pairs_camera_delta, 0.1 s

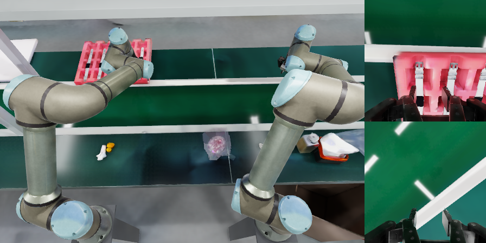R 568 -260 1194, 18 34 92, -73 -58 36, 45. L -275 -310 1245, 0 18 98, -100 4 0, 45. Camera 1026, -1 -51 -86

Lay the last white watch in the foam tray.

R: grip=-1 | L: position x=-9 y=+37 z=-28 rotation rx=+0.1 ry=-0.1 rz=+0.0 grip=-1
